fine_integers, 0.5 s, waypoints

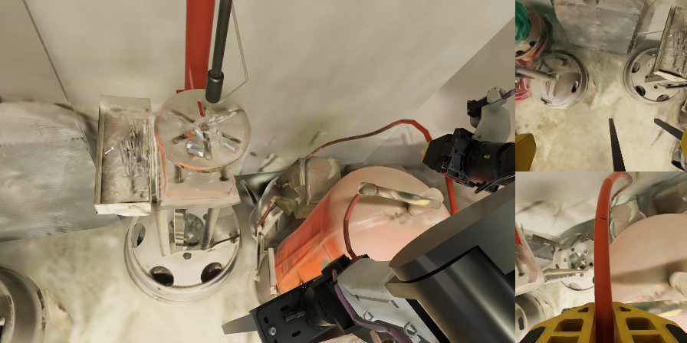R 127 -480 157, 51 -17 -84, -58 -79 -20, 8. L 280 278 316, 47 2 -88, 2 -100 -1, 94. Camera 48 -12 567, 33 -36 -87, -42 -88 21
12718,-48000,15721,-28197,10171,-8814,850,28010,27844,31619,-30379,-284,-7546,9440

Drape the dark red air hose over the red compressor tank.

13387,-48772,16294,-28231,9910,-9360,0,28004,27829,31620,-30384,-281,-7546,9440
